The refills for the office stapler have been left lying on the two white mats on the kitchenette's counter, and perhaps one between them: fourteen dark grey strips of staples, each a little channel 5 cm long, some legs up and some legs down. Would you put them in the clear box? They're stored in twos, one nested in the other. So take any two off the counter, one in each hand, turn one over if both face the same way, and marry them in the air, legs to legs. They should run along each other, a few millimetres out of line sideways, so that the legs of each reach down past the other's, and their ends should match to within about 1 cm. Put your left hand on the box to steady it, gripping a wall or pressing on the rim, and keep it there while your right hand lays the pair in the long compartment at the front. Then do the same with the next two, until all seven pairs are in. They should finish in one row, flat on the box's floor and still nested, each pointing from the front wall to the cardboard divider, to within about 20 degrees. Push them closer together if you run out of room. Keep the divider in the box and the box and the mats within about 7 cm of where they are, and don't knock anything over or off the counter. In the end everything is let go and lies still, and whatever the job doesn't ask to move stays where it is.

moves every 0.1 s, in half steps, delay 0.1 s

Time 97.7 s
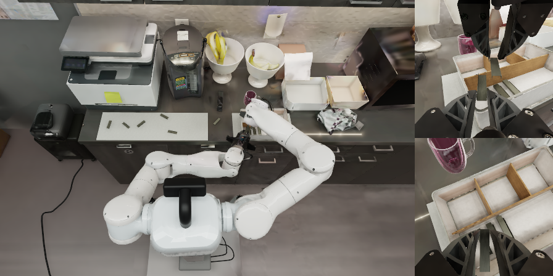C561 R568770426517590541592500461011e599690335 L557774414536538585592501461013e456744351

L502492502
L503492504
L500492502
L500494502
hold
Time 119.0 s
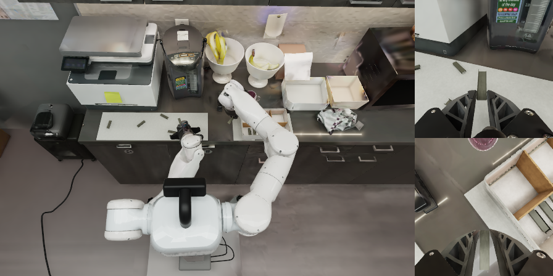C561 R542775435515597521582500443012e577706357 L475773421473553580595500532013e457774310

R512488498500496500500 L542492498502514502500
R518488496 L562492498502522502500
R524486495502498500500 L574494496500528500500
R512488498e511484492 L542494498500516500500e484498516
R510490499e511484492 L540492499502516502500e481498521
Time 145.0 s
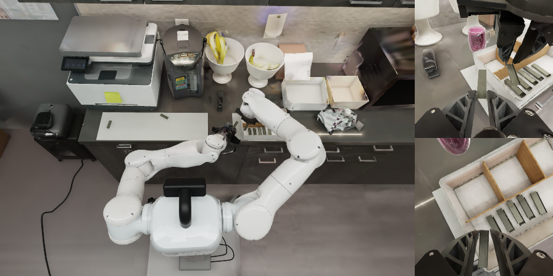C561 R562771425513596524589500454012e589681343 L540767415543554573586500449013e437744352

R543496506498508502500e531544488 L532498496
R541494507e527540488 L522500497
R511498505 L520500497
R501496506 L522500499
R503496504 L528498496
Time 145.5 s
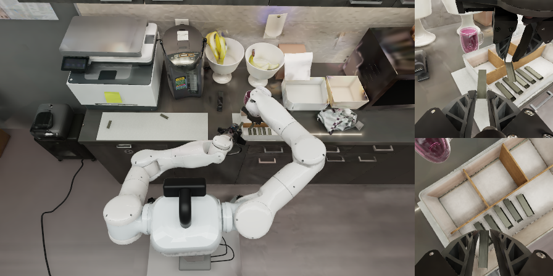C561 R568771425513597521586499449012e593690342 L547767414543554573586500449013e443744352

R503494504 L526500497
R501494504e510518497 L522500497
R501494504e510522497 L518500498
L516500498
L516500498
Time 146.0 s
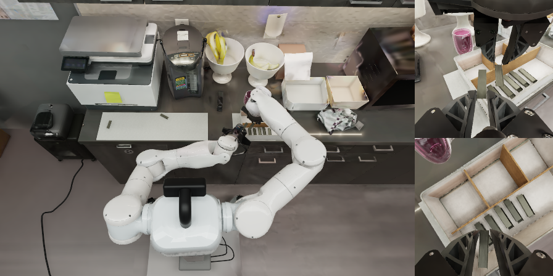C561 R568771425513597522586500449012e594692342 L552767414543554573586500449013e449743352

R504498501 L516500498
L512498498
L506500499
Re506512497
Re506512497
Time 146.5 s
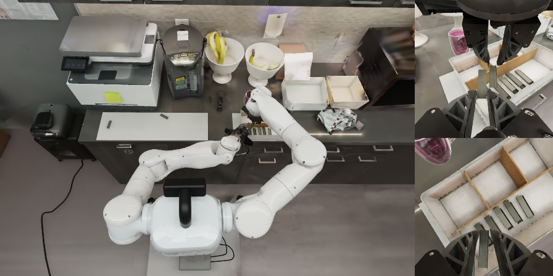C561 R569770426514597522586499449012e594693342 L555767413543554573586500449013e451743352

hold
hold
hold
L514496496502504500500
L525494495502510498500
L529496492502508498500
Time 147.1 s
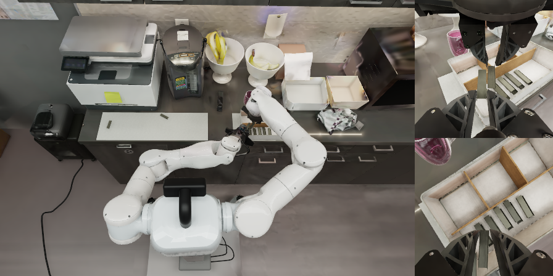C561 R568770426513597522586500449012e595694342 L556767413545553572585500447013e452743352

L522500497
L516506498
L510510503
L505512505
L505512505
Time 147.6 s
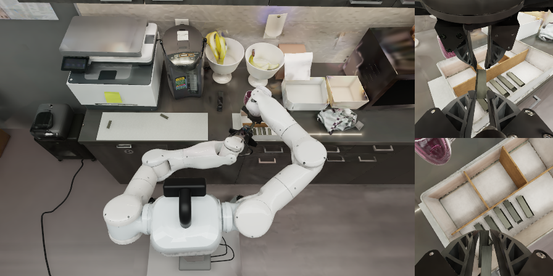C561 R568770426513597522586500449012e595694342 L561768413547552572584500445013e454742352

L503510508
L503506508
L503502508
L501502506
L501502504
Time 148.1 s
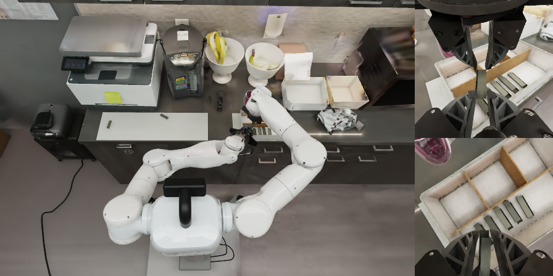C561 R569771426514597522586499449012e595694342 L561769415547552571584500445013e455742352

hold
hold
hold
L498502502500500500514
hold
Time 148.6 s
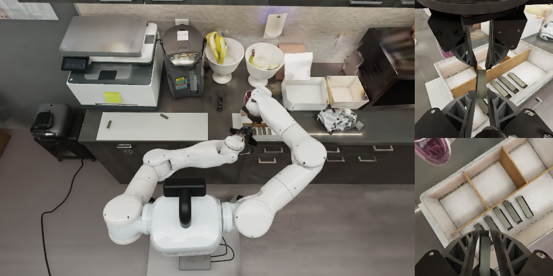C561 R569771426514597522586499449012e595694342 L562769415547552571584500445015e455741352

L500500500500500500496
L500500500500500500489
L500500500500500500493
hold
hold
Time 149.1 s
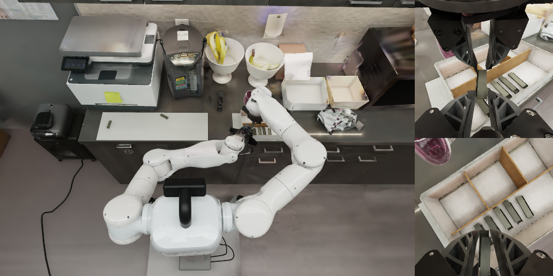C561 R569770426514597522586499449012e595694342 L561770415547552571584500445015e455741352

hold
L497500496500500500515
L497500494500500500515
L494500489500500500509
L492502483
R516502502500486500500 L498514488507492495500
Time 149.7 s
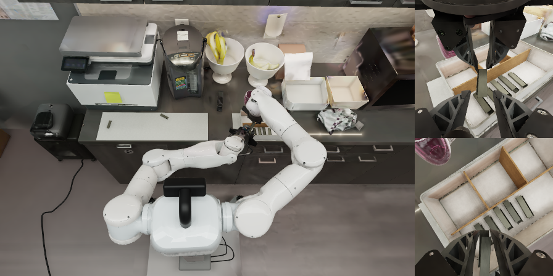C561 R569770426514597522586499449012e595694341 L561769414547552572584500445029e455742352

R533502504500472500500 L507526495519484489500
R553502503502468500500e528520472 L515538490520484487486
R561502504502468500500e528522470 L516538488520484487486
R565506503500470502500 L509536491511492494492
R567504505498470502500 L507536489
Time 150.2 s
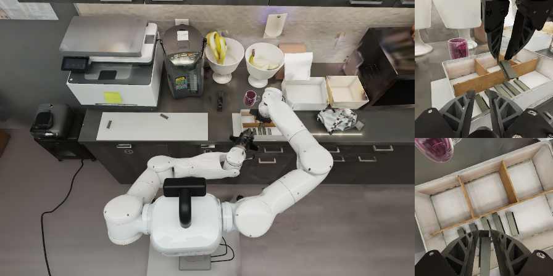C561 R579771426507596525597499474012e600696336 L562775414541534585590500457016e458748347

R569506505498470500500 L502516498
R567508505500470500500 L500512498
R571508501499470496500 L499510496
R574508496499468496500e484454502 L499510496
R562528496497478496500e487480508 L499510496
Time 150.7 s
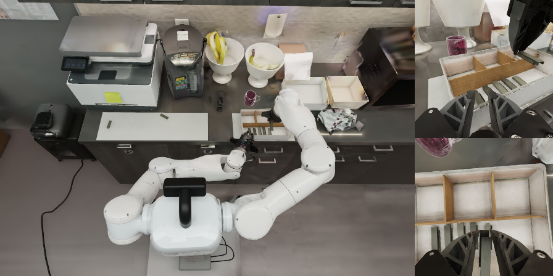C561 R592773428499596527600501502012e599690334 L562776413541533585590500457016e459749346

R542546496498492498500 L499510496
R522556497 L499510496
R508556497 L499510496
R502536498e486496516 L499510496
R502528498e484492516 L499510496
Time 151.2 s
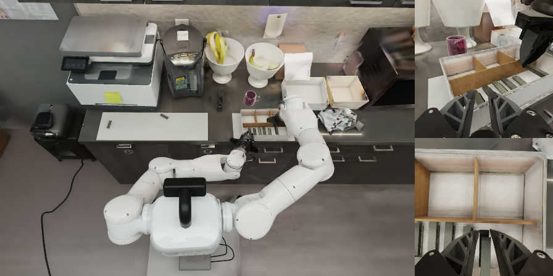C561 R599783428498596526600500509012e598690337 L562776413541533585590500457016e459749346

R508528501 L499510496
R506522499 L499510496
R502518498 L499510496
R502516500 L499510496
R502512500500500500507e489494510 L499510496
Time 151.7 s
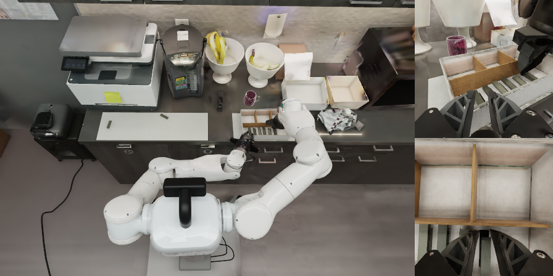C561 R599789428498597526600500509012e595690339 L562776413541533585590500457016e459749346

R502504500500500500507e489490508 L499508496
R504500499500500498505 L499508496
L499510496
L499510496
L499510496
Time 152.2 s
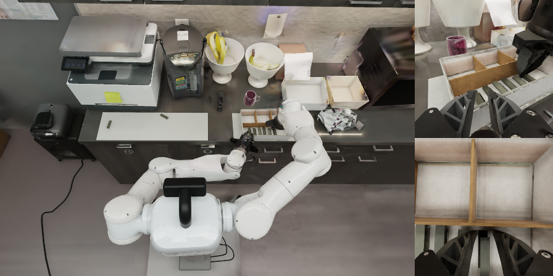C561 R599790428498597526600500508018e594689340 L562776413541533585590500457015e459749346

R500492500 L499510496
R500486500 L499508496
R500484502 L499510496
R502486500 L499510496
R502486500 L499510496
R500486500e487480506 L499510496
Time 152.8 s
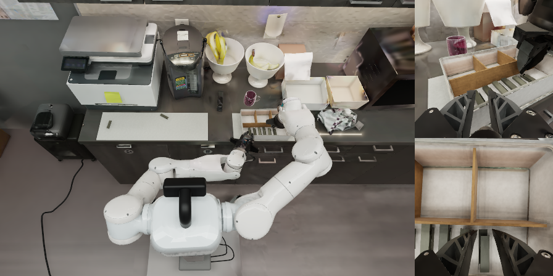C561 R599786428498596526600499508018e594687340 L562776413541533585590500457015e459749346

R500494498e487482508 L499510496
R504498497 L499508496
L499508496
L499510496
L499510496
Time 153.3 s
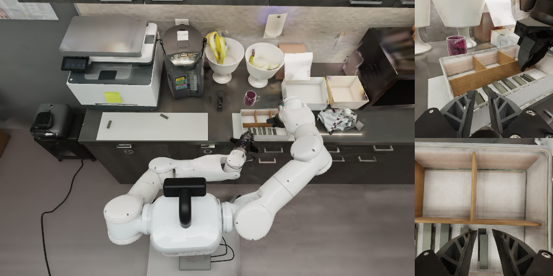C561 R599785428499597526600499508018e593685340 L562776413541533585590500457015e459749346

L499510496
L499510496
L499508496
L499508496
L499510496
L499510496
L499510496
L499510496
R500478500 L500502498
R502454498 L500496500
R496432501 L496482501
R488428500 L492466501
R470446504e479458497 L464466505
R454466506e471460506 L438474506
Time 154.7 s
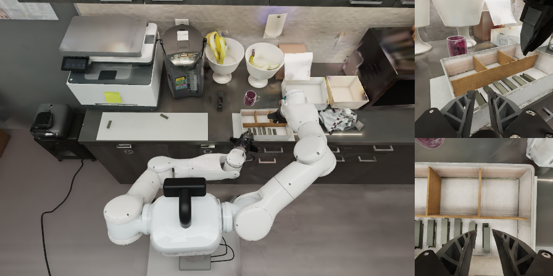C561 R597772428498596526600500508018e593679337 L561774413541535584590500456015e457748347

R462480499 L431488509
R462492501 L431492509
R456500504 L426494508502496498500
R448502505500496500500e470478514 L420496509
R466500503e471478512 L450496507
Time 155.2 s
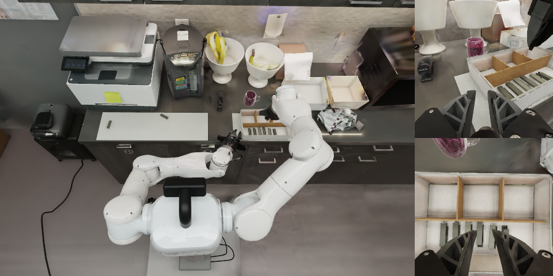C561 R585769429498596526600500508018e587673339 L545772413541535585590500457015e441749348

R474500500 L450494507
R464502503502498500500 L440492504500498500500
R450502505 L422496508
R468502502 L450496507
R466500505502494500500e475486509 L448496507
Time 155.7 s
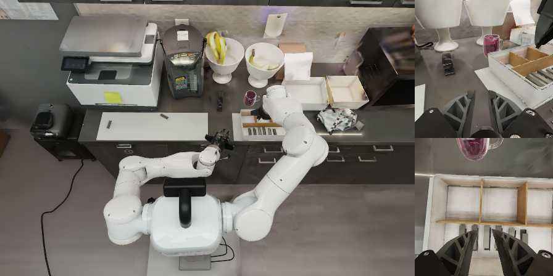C561 R576769430497596527599500511018e582669341 L530773414539535585591501458015e428749347

R458502506502494500500e469484510 L440494502502498498500
R452502504502494500500 L420496507502494498500
R474502502 L450494505
R468502502500494500500 L450494507502496500505
R456502504502494500500 L440492504502498500505
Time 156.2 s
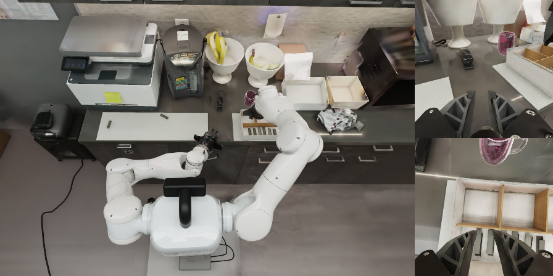C561 R567769431496596528599500515018e577667343 L516774414538535586592500460016e415748343

R444502506502492500500 L422496508
R466502501 L448494507500496500500
R468502502502494500500 L448494507
R458504506504492501500 L440492504502496498500
R444504506502490502500 L420496507502494500500
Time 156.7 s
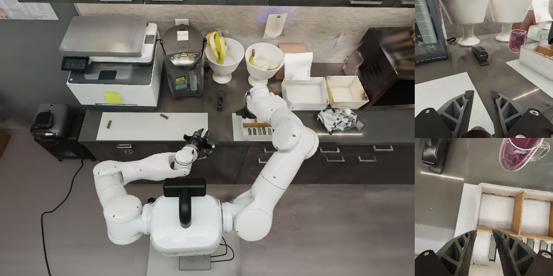C561 R555769432494595531598499521018e573666345 L501774415536536586592500462020e403744338

R466504501 L452494504e464478485
R468504502502494500500 L450492505
R458504506504492501500 L440492504502496500500
R446504503504488501500 L420496507500494500500
R468504500502492502500 L452494504
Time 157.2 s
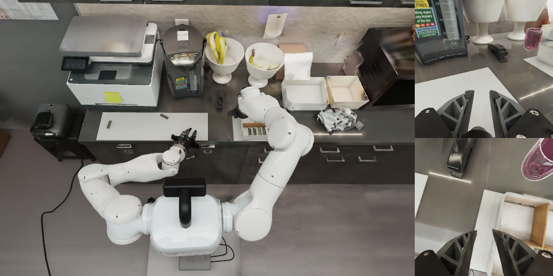C561 R546770433491594532596500527018e570666346 L487775415534536587593500464020e393740332

R466504501502492502500 L448492507502494500500
R456504504504490501500 L440492504
R446506503504486501500 L424496504502494500500
R468504502502492500500 L448494505
R468504502502492500500 L452494504500496500500
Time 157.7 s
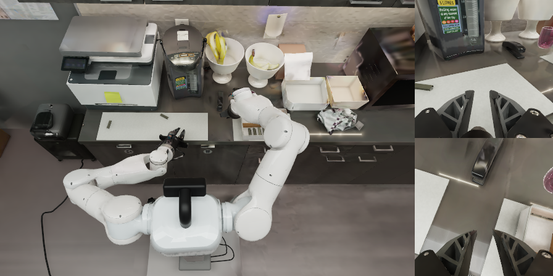C561 R536771434488593534594500535018e567666348 L473776416530537588595500467020e384735325

R456504504504488501500 L440492504500496500500
R446506505505484503500 L420494507502494502500
R466506501502490502500 L452494504
R468504502502490502505 L450494505502494500500
R456504506505486503505e501514510 L440492504502494498500
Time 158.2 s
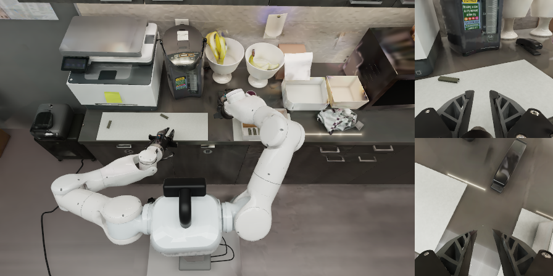C561 R527772434483592535590500544019e564667350 L459776416527538589595500470020e379729317

R446504505506484503500e500518512 L422494506500492500500
R466502505504492501500 L450494505
R466502505502490502500 L450492507
R456506504505484503500 L440494504502496500500
R448504507507484505500 L418496507500490502500
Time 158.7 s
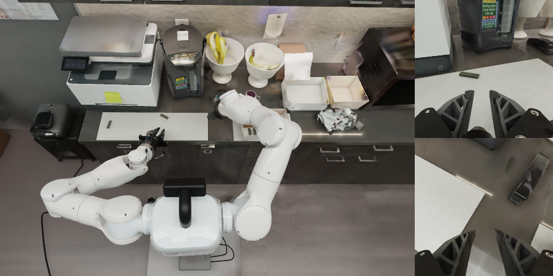C561 R516773435477590536584500554022e563669352 L446777416525538589596499473020e375724310

R468504504503490504500 L450494505
R468502504502490502500 L450492507
R459502508504488501500 L440494506502496500500
R446504505505484503500e492520513 L418496507502492502500
R468504504503490504500e501518510 L450494505
